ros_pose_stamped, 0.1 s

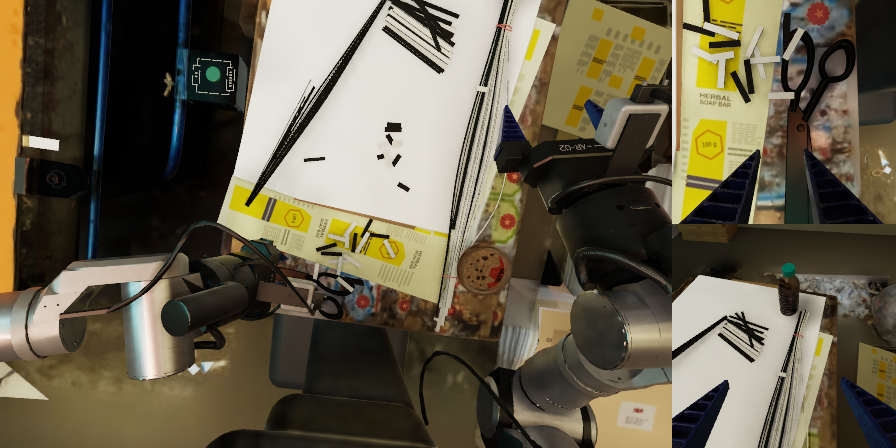R 443 -211 215, 81 13 -57, 16 -99 0, 103. L 160 128 57, -4 -38 -92, -100 7 1, 43. Camera 312 51 700, -9 -1 -100, 10 -99 0
right_pose: {position: {x: 0.4428, y: -0.2109, z: 0.2147}, orientation: {x: -0.883, y: -0.074, z: -0.462, w: 0.037}}
right_gripper: {position: 0.1034}
left_pose: {position: {x: 0.1599, y: 0.1281, z: 0.0573}, orientation: {x: 0.669, y: -0.717, z: 0.130, w: 0.148}}
left_gripper: {position: 0.0427}

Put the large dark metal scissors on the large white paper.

left_pose: {position: {x: 0.1529, y: 0.1297, z: 0.0572}, orientation: {x: 0.662, y: -0.721, z: 0.135, w: 0.155}}
left_gripper: {position: 0.0438}
